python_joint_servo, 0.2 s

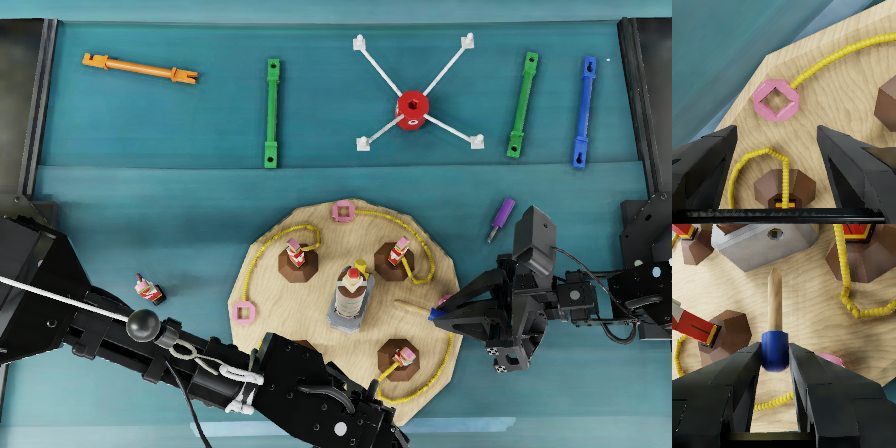R joints 21 8 69 22 -47 32, -63 -127 40, -1 86 -51, 81 -29 -51, 15. L joints -21 36 -18 0 72 112, -186 -9 54, 1 0 -100, 70 71 1, 46. Camera -160 12 775, 28 -1 -96, 0 -100 1
right.servo_j([0.361, 0.136, 1.200, 0.379, -0.825, 0.556])
right.gripper.move(0.015)
left.servo_j([-0.375, 0.629, -0.307, 0.007, 1.253, 1.950])
left.gripper.move(0.046)

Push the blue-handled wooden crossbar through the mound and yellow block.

right.servo_j([0.344, 0.144, 1.186, 0.363, -0.821, 0.558])
right.gripper.move(0.000)
